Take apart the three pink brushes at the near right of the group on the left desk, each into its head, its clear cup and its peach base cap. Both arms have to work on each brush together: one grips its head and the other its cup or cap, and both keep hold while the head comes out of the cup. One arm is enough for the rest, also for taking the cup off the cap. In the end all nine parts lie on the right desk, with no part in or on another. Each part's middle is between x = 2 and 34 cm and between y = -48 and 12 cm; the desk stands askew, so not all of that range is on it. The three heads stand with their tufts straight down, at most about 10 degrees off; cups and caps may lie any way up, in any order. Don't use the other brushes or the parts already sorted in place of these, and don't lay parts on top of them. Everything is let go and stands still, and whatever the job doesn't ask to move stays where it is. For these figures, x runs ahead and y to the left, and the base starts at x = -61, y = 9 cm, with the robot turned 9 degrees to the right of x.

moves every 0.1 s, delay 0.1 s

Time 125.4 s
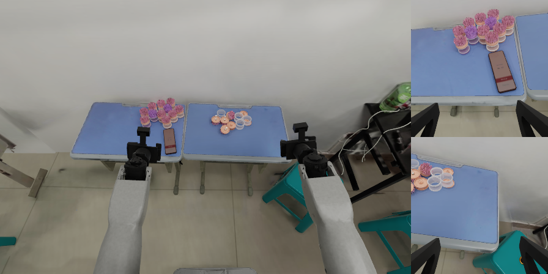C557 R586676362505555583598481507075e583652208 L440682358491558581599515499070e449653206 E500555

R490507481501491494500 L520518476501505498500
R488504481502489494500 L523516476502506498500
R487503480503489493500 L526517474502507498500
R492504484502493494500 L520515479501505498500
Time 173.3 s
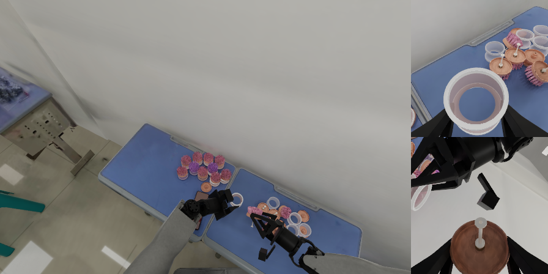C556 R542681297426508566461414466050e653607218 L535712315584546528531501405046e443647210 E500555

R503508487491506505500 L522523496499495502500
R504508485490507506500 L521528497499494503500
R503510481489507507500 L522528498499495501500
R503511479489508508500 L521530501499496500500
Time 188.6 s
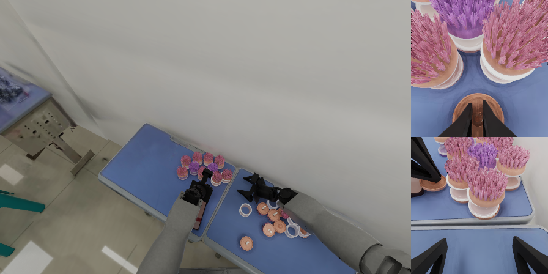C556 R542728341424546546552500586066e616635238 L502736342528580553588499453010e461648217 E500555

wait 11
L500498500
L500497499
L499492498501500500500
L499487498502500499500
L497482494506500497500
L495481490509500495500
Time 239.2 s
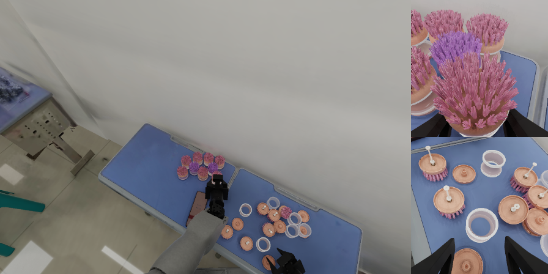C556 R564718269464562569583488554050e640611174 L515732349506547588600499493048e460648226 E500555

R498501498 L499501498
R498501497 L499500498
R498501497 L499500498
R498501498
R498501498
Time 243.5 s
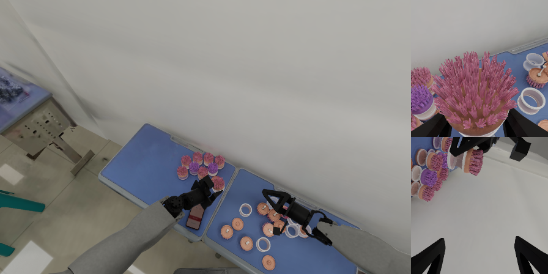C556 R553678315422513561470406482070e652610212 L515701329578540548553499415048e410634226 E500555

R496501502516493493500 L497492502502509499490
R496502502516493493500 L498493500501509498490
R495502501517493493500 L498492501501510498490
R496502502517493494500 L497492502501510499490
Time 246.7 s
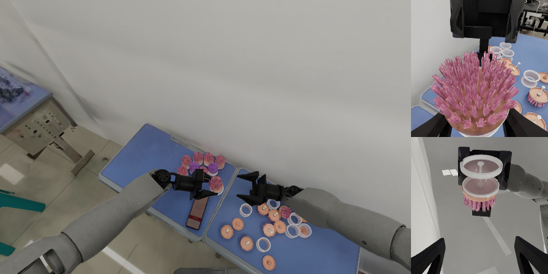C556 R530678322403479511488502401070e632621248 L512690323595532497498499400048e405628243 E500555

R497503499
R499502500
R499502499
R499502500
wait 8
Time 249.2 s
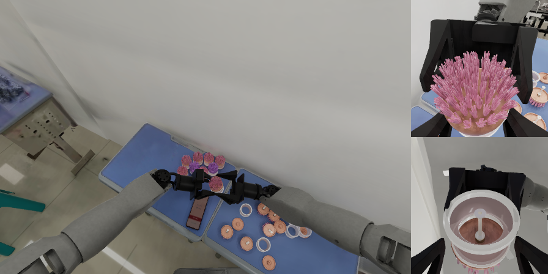C556 R510681324403479512487501401070e620628251 L512690323595532497498499400048e405628243 E500555

R497502499500500500473e501497507
R499502499500500500485e502496506
R500500499501499499495
R500499500501500500495
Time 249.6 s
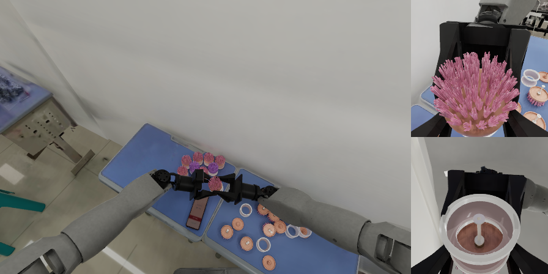C556 R508681324403479513487501401050e619628253 L512691323595533497498499400048e405628243 E500555

R501500499500500500495
R501500499500500500505
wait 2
R501499500
R500496499
R499493500
R499488499
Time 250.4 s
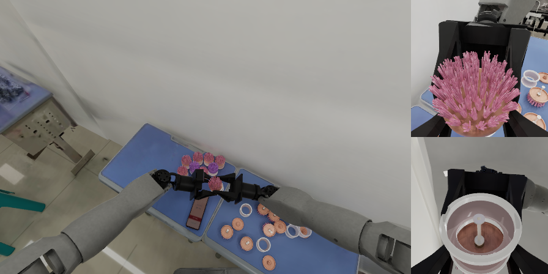C556 R508680324403479513487501401050e620627253 L512691323595532497498499400048e405628243 E500555

R499486499
R503483499
R506483499
R510484499
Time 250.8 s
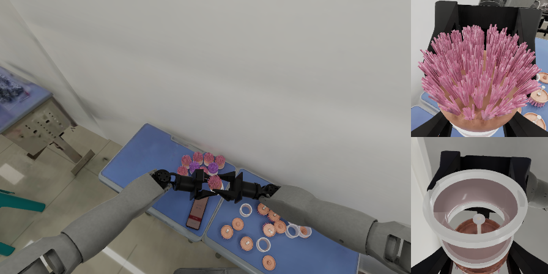C556 R508675323403479512487501401050e623625252 L512691323595532497498499400048e405628243 E500555

R512486500
R510490501
R507492502
R503495503
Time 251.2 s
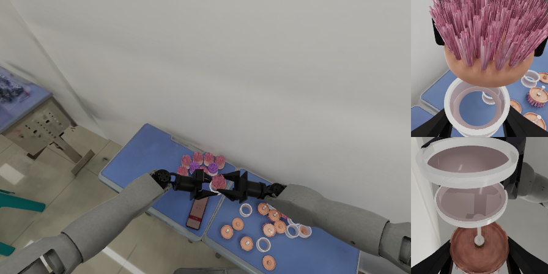C556 R512671322403479512488501401050e628623251 L512691323595532497498499400048e405628243 E500555

R501496503
R500496503
R500496503
R500496503
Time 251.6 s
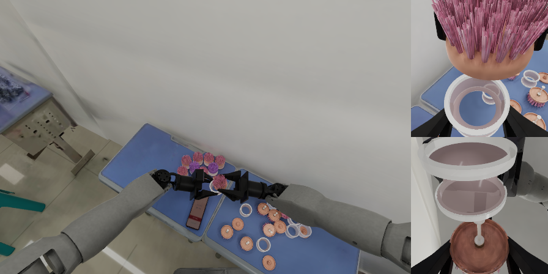C556 R512671321403479512488501401050e629622251 L512691323595532497498499400048e405628243 E500555

R500497503
R500497504
R500498503
R501498502
hold
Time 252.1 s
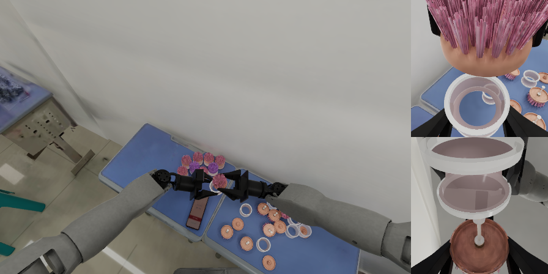C556 R512670322403479512488501401050e629622251 L512691323595532497498499400048e405628243 E500555

hold
R504500500498501500500 L498502500
R508500499496502499500 L496503500
R519501496492504498500 L493507500
R529501493489506497500 L490510500500499501490
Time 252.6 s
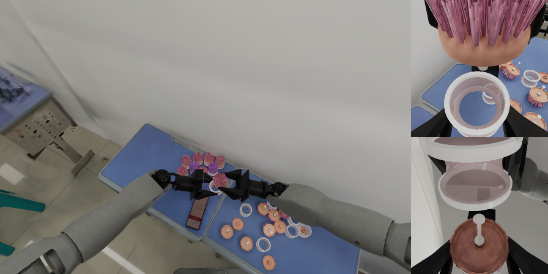C556 R513669323403480514486498401050e631621250 L512691323595532498498500400048e406628243 E500555

R537503490485508497500 L493516500500497503490
R541506486483509497500 L498520501500496503490
R527505490490505498500 L500515500500498502490
R523504490491504499500 L511519498499497503490
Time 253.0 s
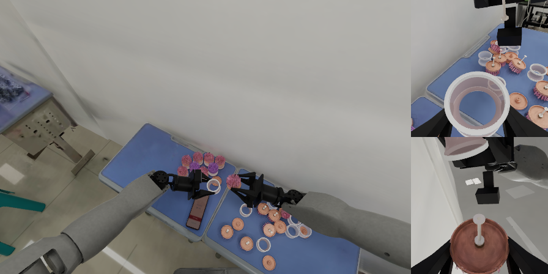C556 R526669320405487528475480405050e641614243 L510696325594535501501500400048e406628243 E500555

R522502490488506500500 L522523500500495504490
R520500490489506501500e515491479 L524521500500496503490
R522505488491505500500e514492479 L527522496499497503490
R519510483489505500500 L526524499499495504490
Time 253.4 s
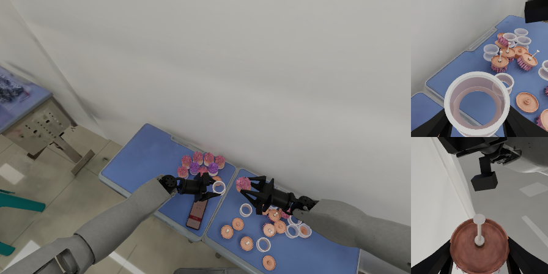C556 R534668319407491536468468411050e648610238 L517703326592539506507501400048e412632243 E500555

R515510478487504501500 L528527502499494504490
R509506485492503501500 L520517499499497502490
R510508485492503501500 L520519498499498502490
R511509482490504502500 L519525501499497503490
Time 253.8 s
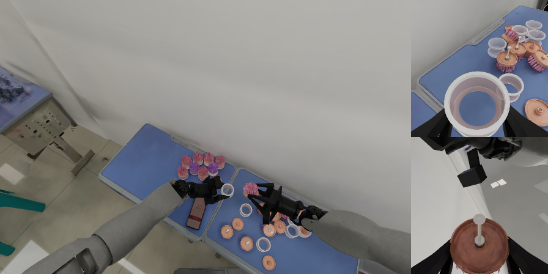C556 R539671314410495543463457418050e652607232 L526711326590543511512500401048e421636244 E500555

R511511476488504503500 L520532504499496504490
R515514473486505503500 L522533500499498502490
R516514471485506503500 L522533501500499501490e538511504
R512512475488504503500 L514526504e531508503
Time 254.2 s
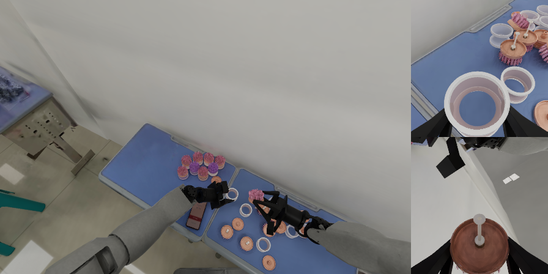C556 R544673308413498550460443428050e654604227 L532724326587547514516499401048e430639245 E500555

R513513473487505504500 L508524503
R516513471485507505500 L505525500499499500490
R518514466483508506500 L501524501
R520517463483508506500 L501517501
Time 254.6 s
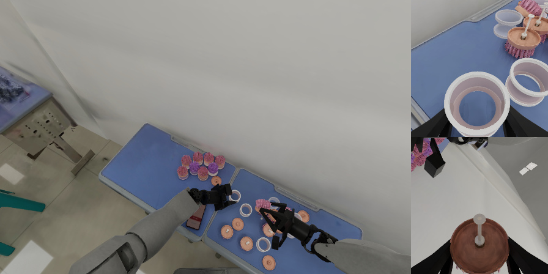C556 R550676301419502558458428444050e657601221 L535734327587548515518499402048e441641247 E500555

R519517464483508507500 L500508501501500500517
R518515464483508508500 L502503501501500500517
R518514465483508508500 L501501500500500500514
R518515464484508508500
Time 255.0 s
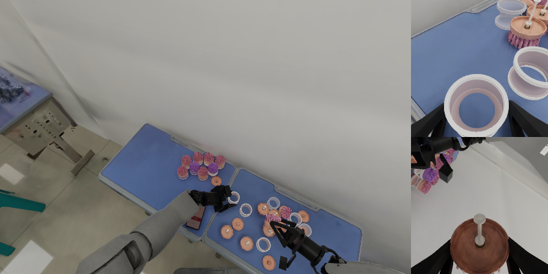C556 R558681290426508567461414467050e660597215 L535737327586548516518499402062e444641248 E500555

R519515465484509509500 L498500500
R518515464484509509500 L497498500
R517514466485509510500 L492492500
R516513468485509510500e501495479 L488488498
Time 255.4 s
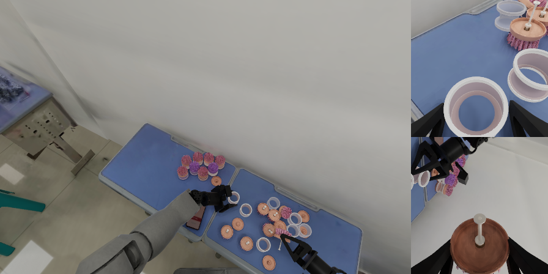C556 R565686279434513574471405491050e662594209 L536736327587547515518500402063e443641247 E500555

R514514473485508511500e499498480 L482481498500496501500
R512514477484508512500 L478478496499493502500
R509515480485507513500 L479475494499489503500
R507513486486506513500 L482476495499485504500
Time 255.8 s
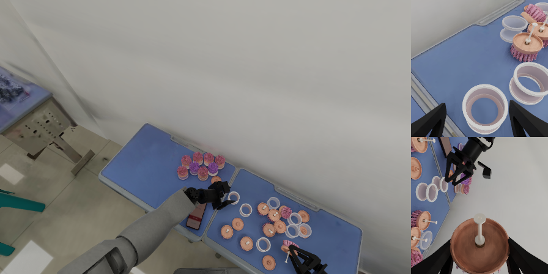C556 R571690271440519578487402514050e662593203 L531727329585549522524500403063e433640242 E500555

R506512491487507514500 L485483495498482503464
R505511493488507514500e495505486 L487491493497482503464
R505512492488507514500e494505484 L488499492497482503476
R505515485486507514500 L489502491497482503500
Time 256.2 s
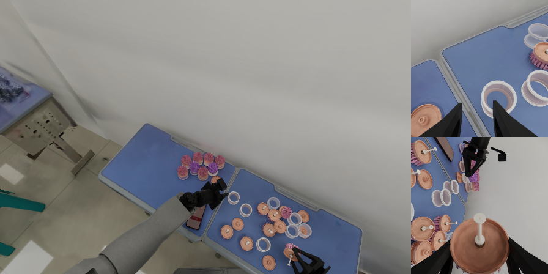C556 R573694270443521580508405530050e661594200 L524720330574553542548501412028e425640232 E500555

R504516482485507514500 L488504494496481503500e507507467
R505514486486507514500 L488503495496480503500e511507468
R505512489488507514500e494504485 L492502494496481502500
R505512490488507513500e493505482 L495502491496482501500
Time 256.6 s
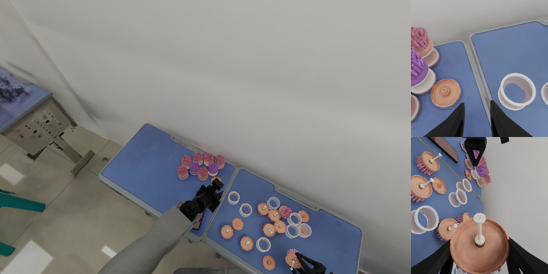C556 R576699265446525581530416546050e660595196 L517720331556558559571502430026e427642221 E500555

R505514486487508514500 L492503494496481501500
R503516481486508515500 L490502496496480502500
R504515485487508514500 L492503497495481501500
R505513489488508514500 L495504498495482500500
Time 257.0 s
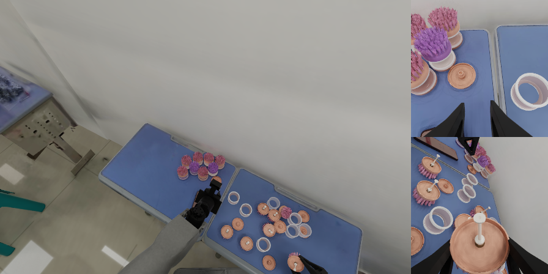C556 R578703262450529582551433554050e658597191 L513721331537563569587502451026e434645212 E500555

R505512489489508514500e493504484 L496508504496484500500
R505513489489508515500e492505482 L497510509496485500500
R503517487488509515500 L500513513497489500500
R501521486487508515500 L502513515498493500500
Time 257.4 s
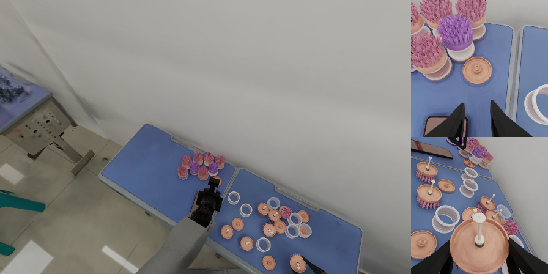C556 R581708261453531583569454556050e656598188 L510723333521566572596500472026e444647209 E500555

R499524495489508515500 L504512514
R498528498489507515500 L503508515
R495531503490507515500 L500504511
R493531505491507515500 L500503507
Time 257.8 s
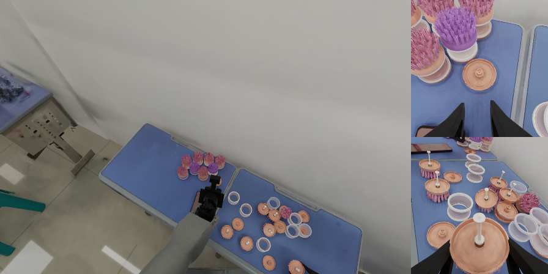C556 R582718259455536582582480554050e652603186 L511728337518568572597500476026e450648213 E500555

R494521503494504509500 L500502503e506501500
R494518501496502505500e485515494
R496518498497502505500e485514493
R500520500497504505500 L501501498
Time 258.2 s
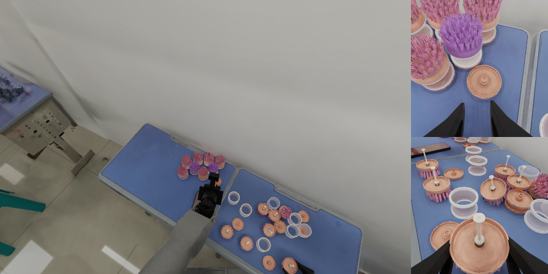C556 R580725262454536581586495551050e646610186 L510728340517567572597500477026e451648214 E500555

R496515496497502503500 L501501498
R496512496 L501501498
R498511498 L500501498
R499511499e489508493
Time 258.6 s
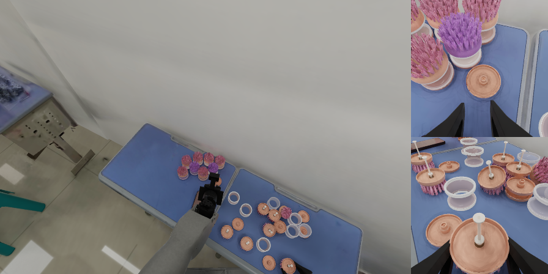C556 R580731261456537582588499548050e642614185 L511728340517567572597500476026e451648214 E500555

R497510497e488508491
R498509498499501501500
R497510493498500501518
R499510494499500501518
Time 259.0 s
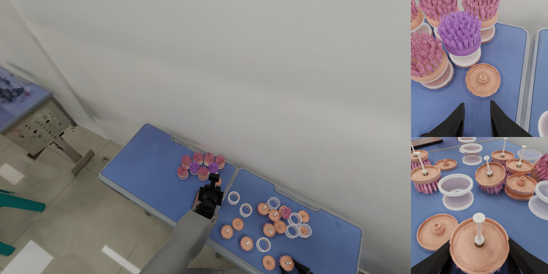C556 R580734263455536582588499548052e639617184 L511728339517567572597500476026e451648214 E500555

R499506497500500500512
R498504496e493503492
R497502496e494502492
R498502498
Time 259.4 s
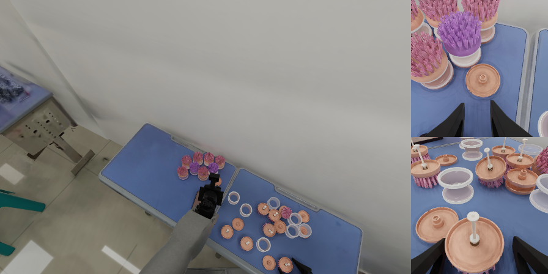C556 R580735263455536582588499548066e637618183 L511728339517567572597500476026e451648214 E500555

R497503493
R498503494
R498503495
R498503495
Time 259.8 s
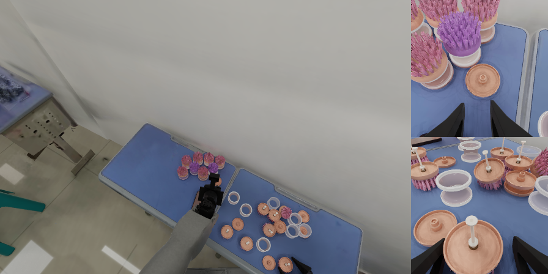C556 R580735263456536582588500548066e636618182 L511728339517567572597500476026e451648214 E500555

R498502495
R498502495
R498502496
R499502497
R499502497
R498501497
R498501497
R499501497
R499501497
R499501497
R499501498
hold
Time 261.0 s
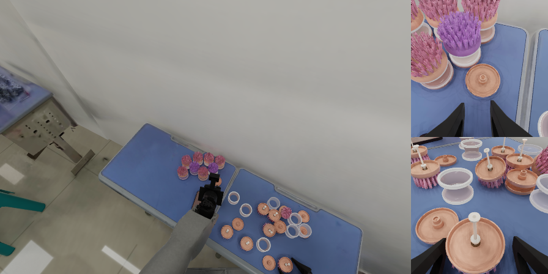C556 R580736262455536582588500548066e636618182 L511728339517567572597500476026e451648214 E500555

hold
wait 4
R501498498 L502502503
R502495496 L503504506
R505488491 L506507512
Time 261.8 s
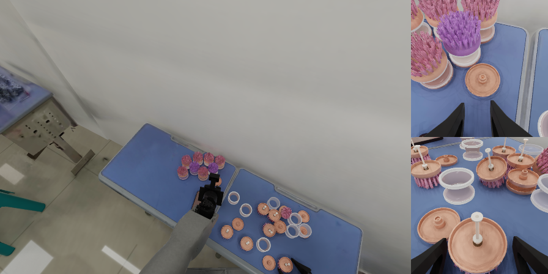C556 R580735262455536582588500548066e637617182 L511729339517568572597500476026e452648215 E500555

R509482487 L509508519
R512474484e518475484 L509505523
R513469483e520470483 L508504522
R512472486 L506503517
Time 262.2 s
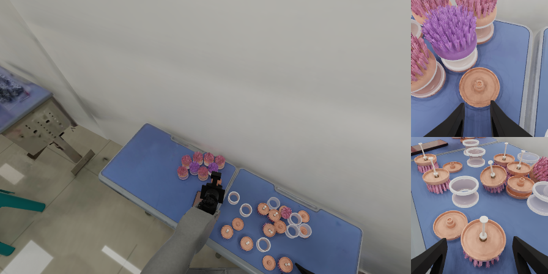C556 R581727257455536582588500548066e642611179 L513733344518568571597500476026e455648220 E500555

R509476486 L503504511
R510478493 L502502508
R508478497 L502501506
R508482498e509484495 L501500506
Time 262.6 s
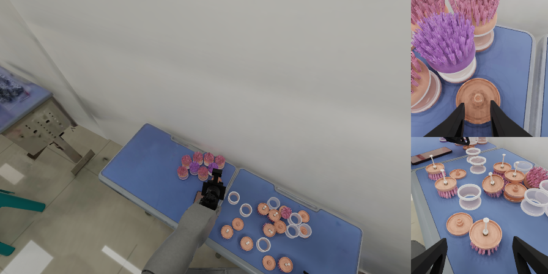C556 R583718251455537581588501548066e648602175 L514734347517568571597500476026e458648224 E500555

R507486499e506488495 L502500505
R505491497 L502499505
R503493496 L501499504
R504493499 L501499504
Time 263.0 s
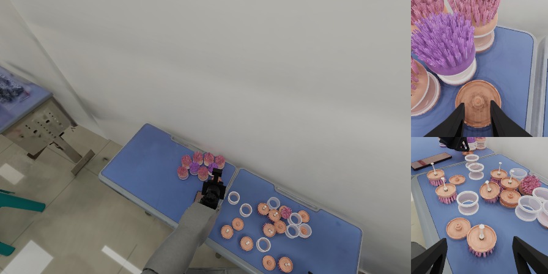C556 R585713250455537581588501548066e651598174 L514735348517568571597500476026e458648224 E500555

R505492500 L500499504
R505492501 L500499504
R505492501 L501498504
R505494502 L501499503
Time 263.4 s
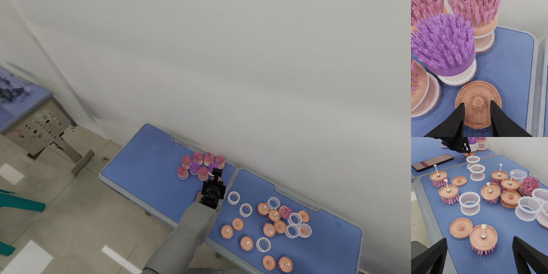C556 R585711248455537581588501548066e652595174 L514735348517568571597500476026e458648225 E500555

R504497503 L501499503
R504499504 L501499503
R503499505e503500505 L501498503
R503499505e503500505 L501498503
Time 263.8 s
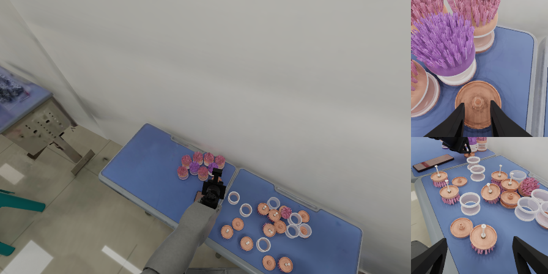C556 R585710248455537581588501548066e653594174 L514735348517568571597500476026e459648225 E500555

R503499503 L500499502
R502498505 L500499502
R502499504 L500499502
R502499503 L500499502
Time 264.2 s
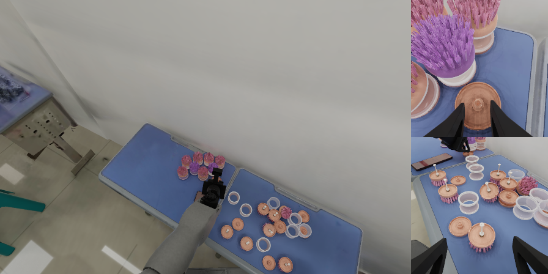C556 R586710248455538581588500548066e654594175 L514735349517568571597500476026e459648225 E500555

R502499503 L500499502
R502499503 L500499502
R502499503
R502499503
R501500502
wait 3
R501497500 L500501501
R501494498 L501502501
R501492497 L501503503500500500494
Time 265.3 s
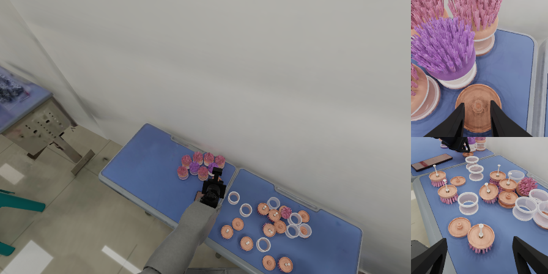C556 R586709248455537581588500548066e654594175 L514735349517568572597500476026e459648226 E500555

R503492498 L502503505500500500494
R503494497 L502503505
R502496499 L502502506
R502498500e505497507 L503503506
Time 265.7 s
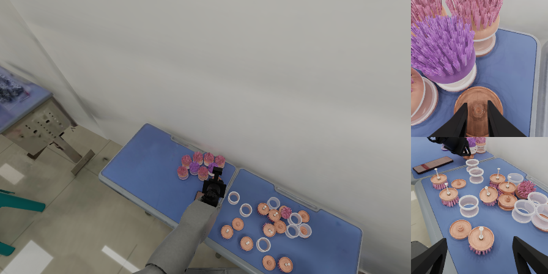C556 R586707248455537581588500548066e656591176 L515736350517568571597500477020e460647227 E500555

R501498501e504499508 L502503504
L502502503
R500499502 L501501501500500500487
L500502500500500500487
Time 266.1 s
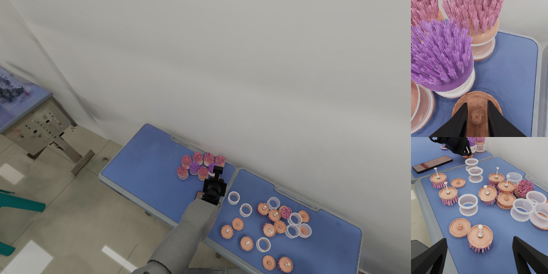C556 R587707247456538581588500548066e657591178 L516737352517568572597500477016e461647229 E500555

L500501499500500500494
hold
hold
hold
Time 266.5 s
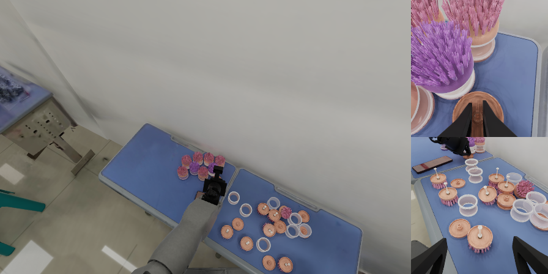C556 R587706247456538581588500548066e657591178 L516737352517567572597500477011e461647229 E500555

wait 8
L500500499
L500498498
L500494496
L500490495
L496486490
L494482487
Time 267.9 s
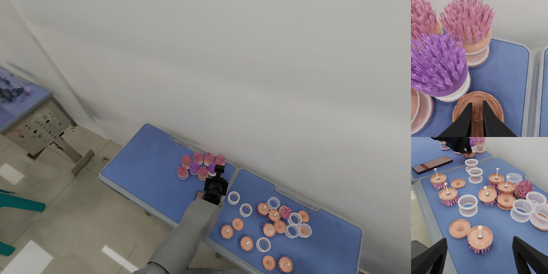C556 R587706247456537581588500548066e657591178 L517733351518567572597500476011e460647227 E500555

L493479487
L493480488
L494487493
L495494496
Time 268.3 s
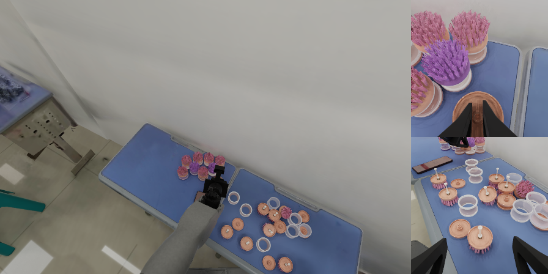C556 R587706247456537581588500548066e657591178 L516725347518567572597500475011e456648221 E500555

L496499498
L497500499
L497501500
L498501500
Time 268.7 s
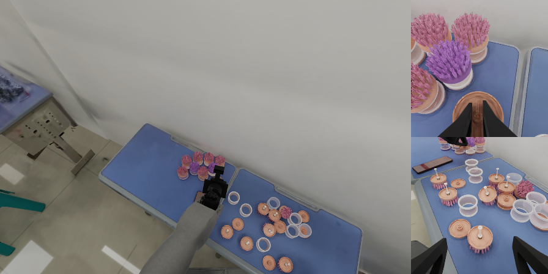C556 R587706247456537581588500548066e657591178 L515724346518567572597500476011e455648220 E500555

L498500500
L498500500
L498500500
L497501500
L497501500
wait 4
L501499498500502500490
L502498496500504500490
L503496491500510500490
L505495485500514500490
